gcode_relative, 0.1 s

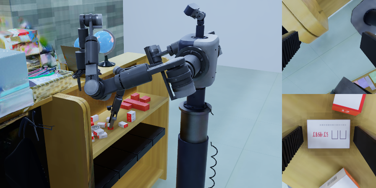R 516 61 22, 26 14 -95, 48 -88 0, 63. L 462 385 371, -2 -1 -100, -68 -73 2, 74. Camera -329 1657 883, 35 -87 -34, -93 -37 0

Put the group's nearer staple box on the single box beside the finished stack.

T1 G91 G1 X1.1 Y-0.6 Z-1.4 A0.0 B0.1 C-0.2 S34.6
